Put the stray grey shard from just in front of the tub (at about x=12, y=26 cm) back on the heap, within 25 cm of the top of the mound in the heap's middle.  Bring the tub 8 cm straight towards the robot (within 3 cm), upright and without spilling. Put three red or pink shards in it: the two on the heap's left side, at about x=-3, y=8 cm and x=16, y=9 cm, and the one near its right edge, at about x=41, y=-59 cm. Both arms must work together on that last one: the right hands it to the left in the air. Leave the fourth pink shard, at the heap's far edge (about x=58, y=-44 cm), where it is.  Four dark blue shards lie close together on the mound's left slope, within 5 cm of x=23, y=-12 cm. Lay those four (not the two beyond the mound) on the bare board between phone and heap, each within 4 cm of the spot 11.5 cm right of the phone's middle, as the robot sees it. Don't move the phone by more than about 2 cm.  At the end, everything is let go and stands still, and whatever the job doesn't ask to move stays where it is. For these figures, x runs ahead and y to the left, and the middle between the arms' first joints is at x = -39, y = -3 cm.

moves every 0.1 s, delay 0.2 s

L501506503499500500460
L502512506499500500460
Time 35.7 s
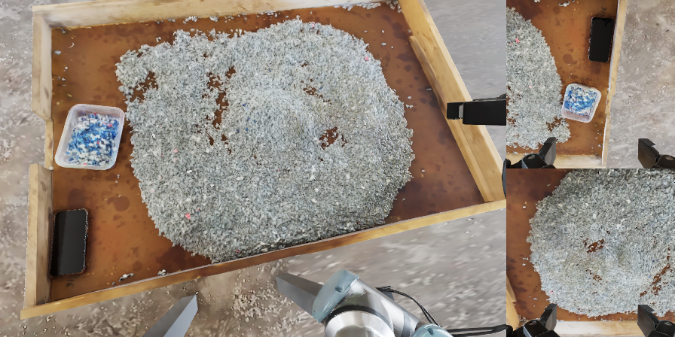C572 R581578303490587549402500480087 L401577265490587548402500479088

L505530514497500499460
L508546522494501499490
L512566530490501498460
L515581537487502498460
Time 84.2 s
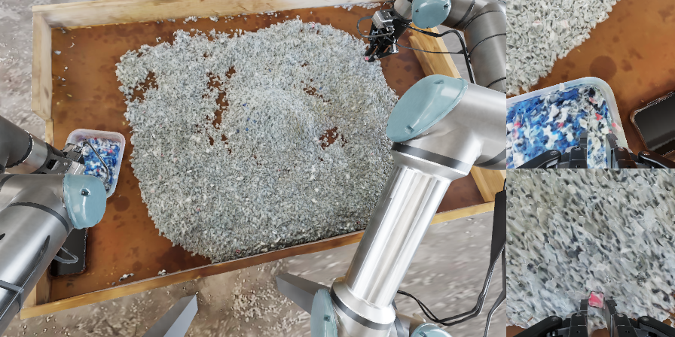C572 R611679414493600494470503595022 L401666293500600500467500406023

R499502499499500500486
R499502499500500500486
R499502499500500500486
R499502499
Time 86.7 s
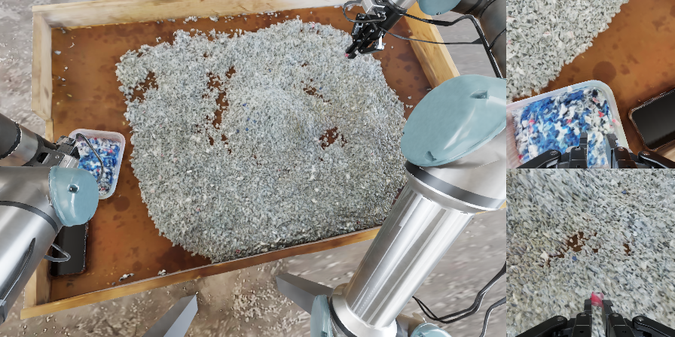C572 R579657394473596490473502596014 L404656295502600501465502406023

R397482441496504521490 L592463554520537476500
R397482441496504521490 L597466556523541474500
R397482441496504520490 L600469557524544473500
R397482440497504520490 L601470557525545472500
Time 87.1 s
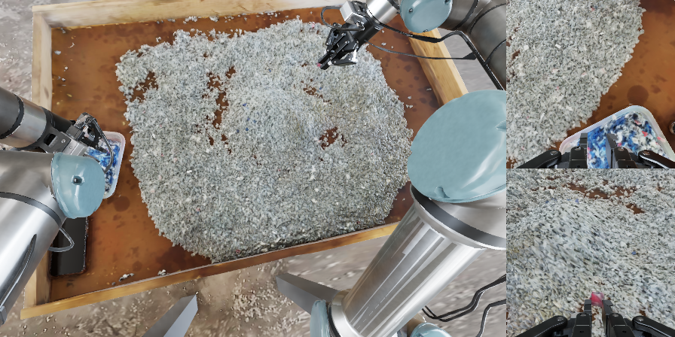C572 R554654380457589488476501597014 L422645306519598512445520419023

R398482440497503519490 L601470557524544472500
R398482440497503518490 L601470557524543473500
R399482441498503516490 L601473556521539475500
R399483441498502514490 L601476555519535478500
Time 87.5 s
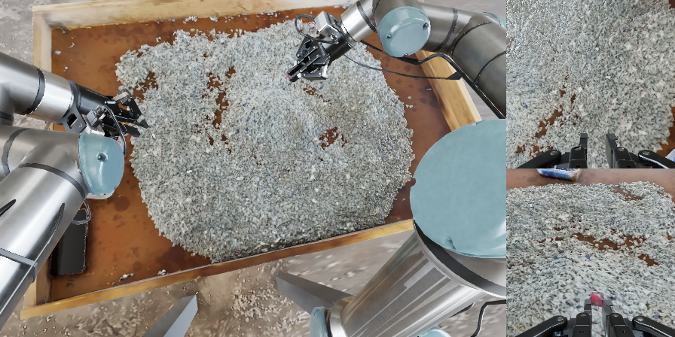C572 R533651367443581487479501598014 L443639318543589518430545445023

R408484446499502510490 L592486548514525484500
R417486451499501507490 L583496541509517489500
R435488461500500504490 L565506529505510494500
R450490469 L550512520503505497500
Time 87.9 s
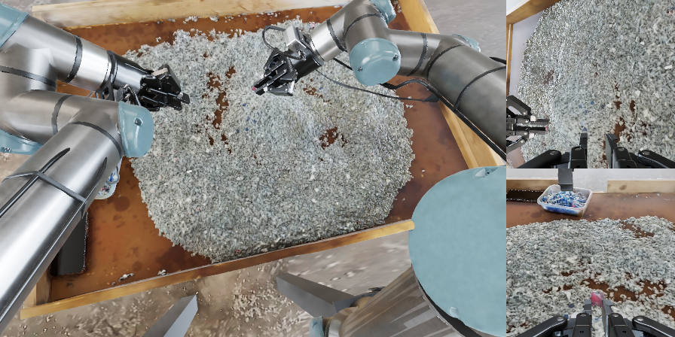C572 R506647352433573487481500598014 L469632334566574515429568480023

R466492479 L534513512
R476494485 L523512507
R485496491 L514509504
R491496494 L508506502
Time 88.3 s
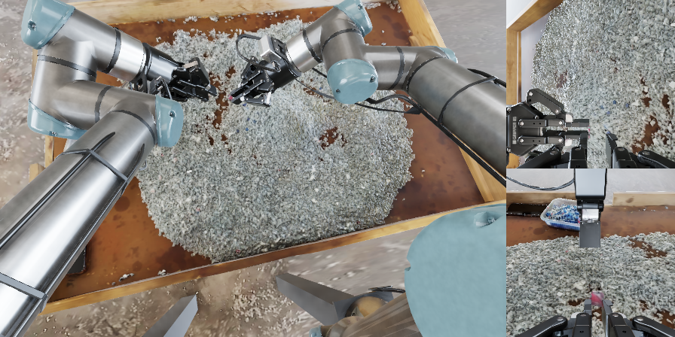C572 R493645343431571486481500598014 L482634340569571514431571487023

R495497497 L504504501
R497497498 L502502500
R498497499
R499497499
